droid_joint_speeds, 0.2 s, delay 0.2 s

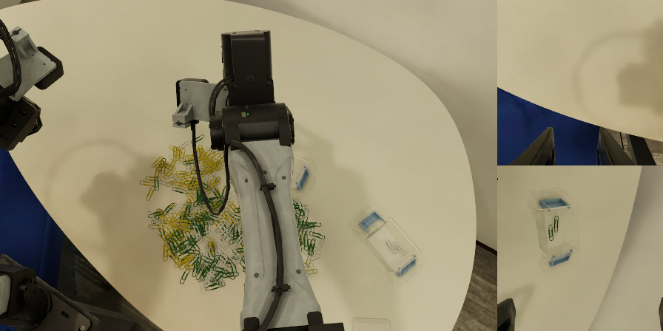R joints 36 117 103 -35 1 -87, 445 95 176, 53 38 -76, 64 41 65, 98. L joints 24 70 70 -72 0 30, 226 333 205, 27 13 -95, -7 -99 -15, 29. Camera 131 -103 799, 32 19 -93, 52 -85 0

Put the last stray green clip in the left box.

done
